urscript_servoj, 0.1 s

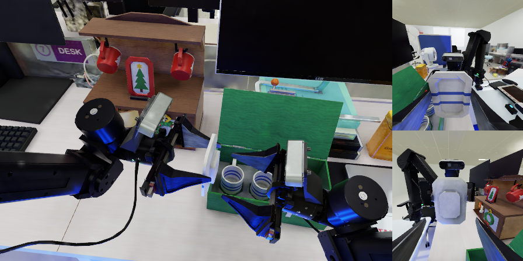R joints 23 92 24 87 -57 15, 249 -39 218, 15 97 18, 99 -15 0, 85. L joints -24 94 44 64 75 -14, 254 7 251, -16 -99 6, -99 16 0, 70. Camera -17 -6 607, 68 8 -72, 12 -99 0
servoj([0.4093, 1.6093, 0.4219, 1.5121, -0.9925, 0.2625]) # right
rq_move(7) # right
servoj([-0.4273, 1.6427, 0.7717, 1.1208, 1.3040, -0.2465]) # left
rq_move(53) # left

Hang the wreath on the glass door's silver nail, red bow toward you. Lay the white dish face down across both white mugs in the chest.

servoj([0.4341, 1.6073, 0.4356, 1.4842, -0.9706, 0.2483]) # right
rq_move(4) # right
servoj([-0.4260, 1.6415, 0.7725, 1.1255, 1.3021, -0.2486]) # left
rq_move(83) # left
